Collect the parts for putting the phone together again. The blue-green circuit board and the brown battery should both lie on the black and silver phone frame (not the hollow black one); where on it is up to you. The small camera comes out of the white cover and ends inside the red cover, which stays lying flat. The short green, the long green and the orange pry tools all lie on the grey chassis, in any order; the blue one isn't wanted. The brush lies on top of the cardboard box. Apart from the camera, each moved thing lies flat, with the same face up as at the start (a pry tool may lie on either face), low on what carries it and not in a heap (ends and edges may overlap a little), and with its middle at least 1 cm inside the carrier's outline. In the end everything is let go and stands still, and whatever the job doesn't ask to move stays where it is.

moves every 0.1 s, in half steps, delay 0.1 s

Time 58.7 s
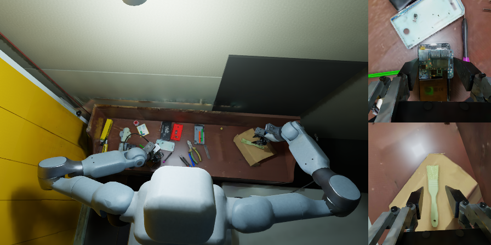C569 R614807338467593513536500593038e643692250 L463829319523594525573500432055e371714274

L494528506
L498518504
L500510500
L500504497499502499514
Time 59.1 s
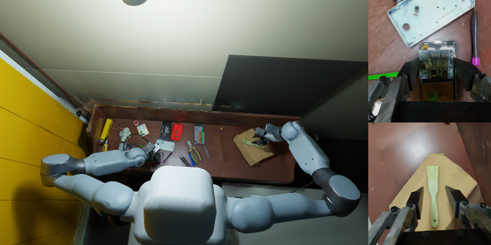C569 R614807338467593513536500593038e643692250 L462833320523594525574500432055e372714276

L501502499499502499511
L499502501500500500508
hold
hold
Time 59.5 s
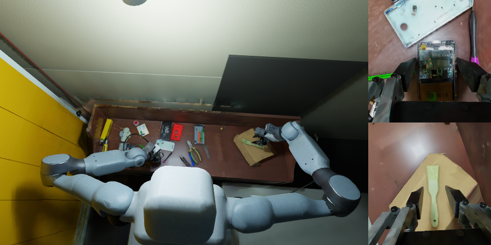C569 R614807338467593513536500593038e643692250 L462833320524594524573499432065e372714276

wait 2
L500490500
L500478500
L501466499e494476500
L503458500e493472498
L503474500
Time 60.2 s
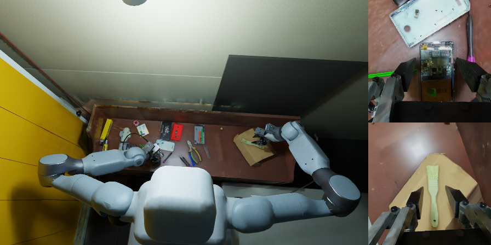C569 R614807338467593513536500593038e643692250 L462829320524594525573499432065e372712276

L500490500
hold
hold
hold
